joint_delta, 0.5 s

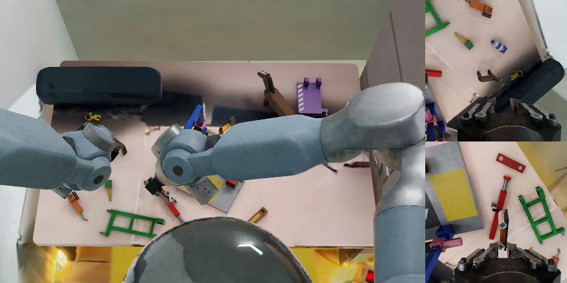R joints 18 74 -83 88 -66 30 -33, 461 89 76, 23 29 -93, -68 73 5, 15. L joints -57 -71 130 -106 63 -3 31, 548 184 164, 57 0 -82, 58 71 41, 26. Camera 5 8 1215, 43 -5 -90, -11 -99 0

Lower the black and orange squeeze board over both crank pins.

R606449424522536557610485 L500500500500500500500501
